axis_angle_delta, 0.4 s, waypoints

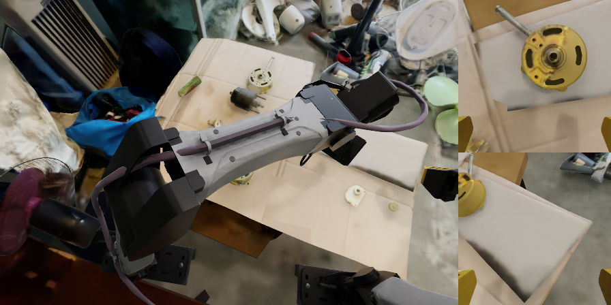R 267 -396 115, 66 30 -69, 30 -94 -12, 93. L 324 -151 103, 41 -23 -88, -53 -85 -2, 93. Camera 61 0 601, 36 11 -93, 14 -99 -6

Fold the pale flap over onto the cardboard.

right position: -2.0 1.6 0.9; rotation: -0.37 -0.89 0.26 1.7; gripper: 9.4
left position: -2.4 1.8 1.5; rotation: -0.77 -0.01 -0.64 1.7; gripper: 9.4
